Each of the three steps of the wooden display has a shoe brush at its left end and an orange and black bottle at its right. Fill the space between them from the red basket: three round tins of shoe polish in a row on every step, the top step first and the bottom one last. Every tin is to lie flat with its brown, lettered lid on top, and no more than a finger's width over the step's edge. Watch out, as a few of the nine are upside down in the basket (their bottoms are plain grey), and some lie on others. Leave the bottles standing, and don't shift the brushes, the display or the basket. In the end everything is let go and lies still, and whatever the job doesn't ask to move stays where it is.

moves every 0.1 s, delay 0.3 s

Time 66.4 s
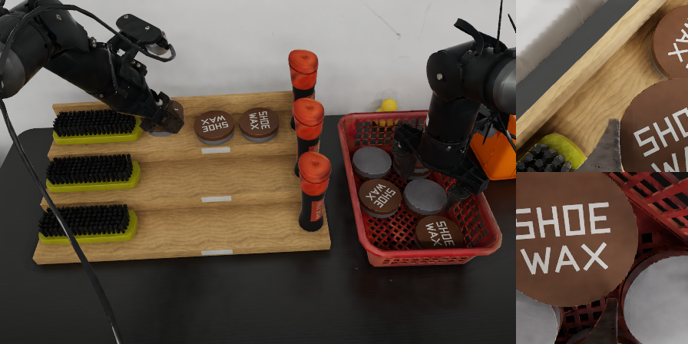C549 R561638357505600503560499420076 L456611377535586538571502430066

R500508498 L501521500
R500507498 L500518500
R501507498 L500514500
R501507498 L500510499
R501506498 L500508499
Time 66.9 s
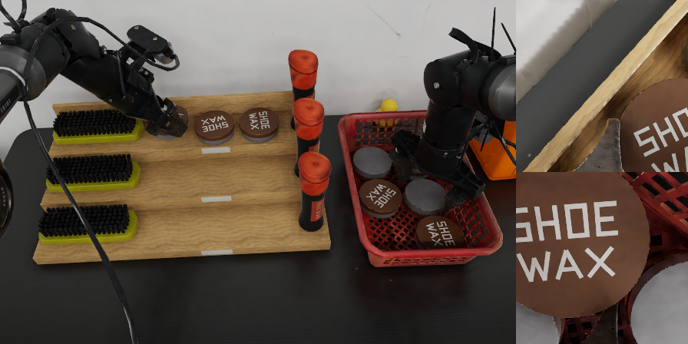C549 R561639357505600504560500420076 L456617380536586536569501427066

R501505498 L500507499
R501503498500500499482 L500506499
R501500500500500499482 L500506499
R500498501501500500492 L500505500
R500498501500500500493 L500504500
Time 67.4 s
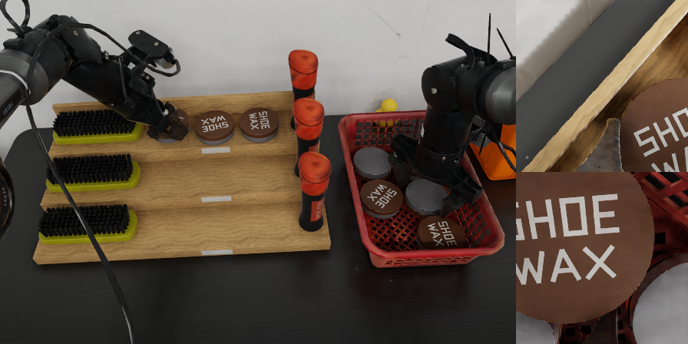C549 R561641357505600502560499420066 L456619380536586536569501427066

R500498501500500500493 L500502500
R500498501501500500493
R500498502 L501500500500500500514
R500498501 L500500500500500500511
L500500500500500500506
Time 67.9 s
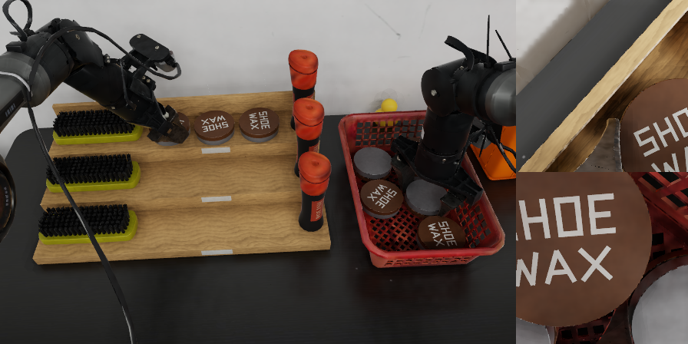C549 R561641357505600503561499420066 L456620380536586535569501428068

hold
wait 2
L501488499499499499500
L502476499498499498500
R500486500 L511471492494495494519
R500472500 L519473484489491490519
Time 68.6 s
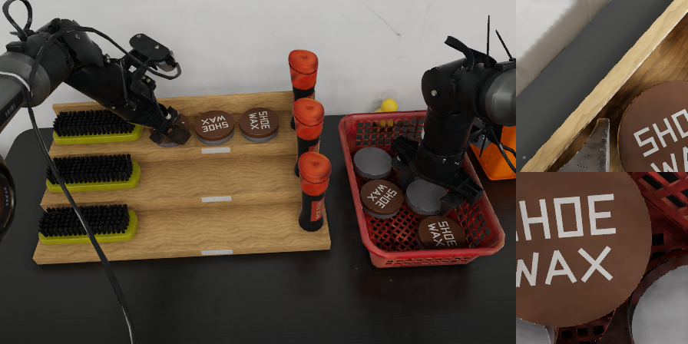C549 R561641357505600503561499420066 L456618381537586536569501428076

R499460500503498502490 L526478478486489487510
R497453499506496504490 L531477475485488485500
R494458494511492507504 L537478472484488484500
R491465489515490509500 L538480470484488484500
R487473485517489510490 L538484469483488485500
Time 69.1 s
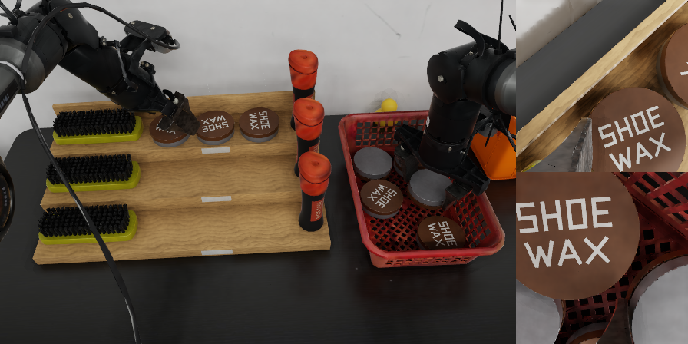C549 R561632357505600507562503421066 L462611376543585530576483438095

R485476486518488511490 L537485469483489485500
R483475485519488512504 L536484469482489485500
R482474485519487512500 L535484469482489485500
R482474485519488512490 L535483469482489486500
R482473485519488512490 L535483469482489486500
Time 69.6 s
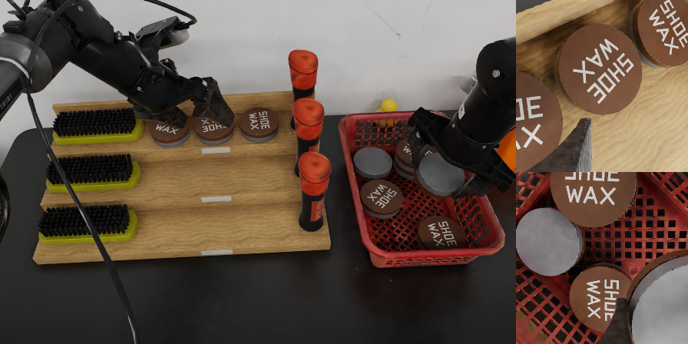C549 R557618349488595530572529437066 L477605365557579520579452462095

R483473484519488512504 L534482469481489486500
R483472484520487512500 L534481469481490486500
R483470484520487512490 L533480470481490486500
R482469484520487512490 L532479470481490487500
R482468484520487512504 L532478470481491487500
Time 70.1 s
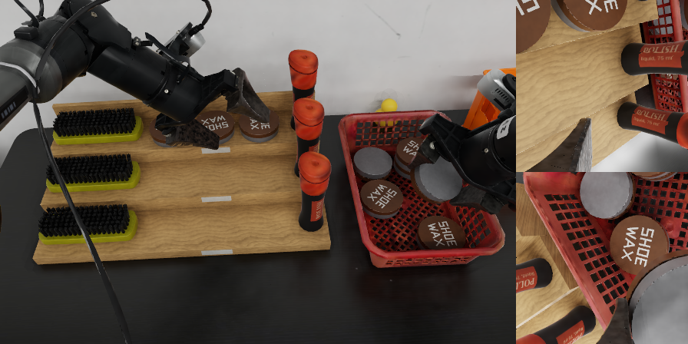C549 R552609341468583546574552457066 L489601356568572513573433487095

R483467484520487511500 L531478470481491486500
R484466485520488511490 L530477471482492486500
R484465485520488511490 L530476471482492485500
R484463484519487511504 L529474471481493485500
R482462482518486511500 L528472471481493485500
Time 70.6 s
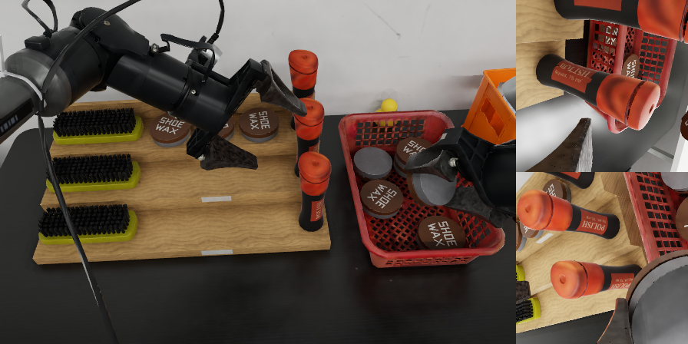C549 R545598333446562557569571487066 L502594345579561505559421516095

R481460482518485511490 L527470471481494485500
R481458482519485511490 L525470472482494484500
R482455484519485511504 L524469472482495483500
R483453485519485512500 L523468473482495483500
R487465490514489509490 L519473478486496487500
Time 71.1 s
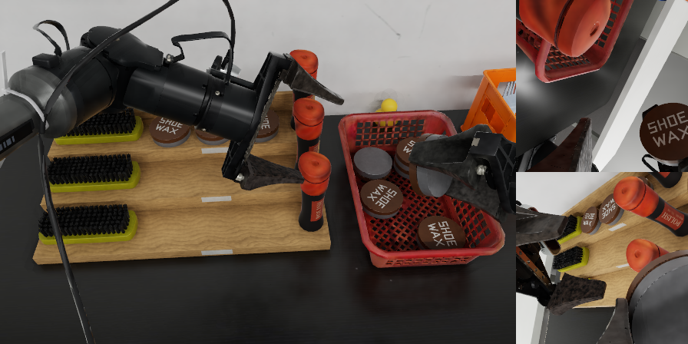C549 R539582326428537558557580520066 L514584334591542501537419545095

R492477494508493506490 L515480483491498490500
R496486498504497504504 L511486487495499494500
R497489500503499503500 L509489489496499495500
R497490500503499503490 L508490490497499496500
R497490500503499503490 L508490490497500496500
